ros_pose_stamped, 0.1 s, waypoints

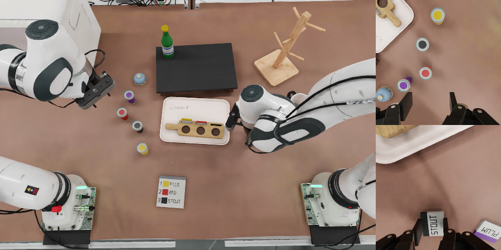R 219 -247 23, -9 -24 -97, 91 -40 2, 35. L 300 346 261, 1 1 -100, -70 71 0, 58. Camera -96 26 1037, 35 1 -94, -1 -100 -2
right_pose: {position: {x: 0.2187, y: -0.2471, z: 0.0227}, orientation: {x: 0.832, y: 0.540, z: -0.103, w: 0.079}}
right_gripper: {position: 0.0347}
left_pose: {position: {x: 0.2997, y: 0.3461, z: 0.2610}, orientation: {x: -0.380, y: 0.925, z: 0.002, w: 0.004}}
left_gripper: {position: 0.0583}

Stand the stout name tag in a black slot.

right_pose: {position: {x: 0.2189, y: -0.2383, z: 0.0168}, orientation: {x: 0.834, y: 0.536, z: -0.110, w: 0.071}}
right_gripper: {position: 0.0000}
left_pose: {position: {x: 0.2997, y: 0.3461, z: 0.2611}, orientation: {x: -0.378, y: 0.926, z: 0.002, w: 0.001}}
left_gripper: {position: 0.0584}
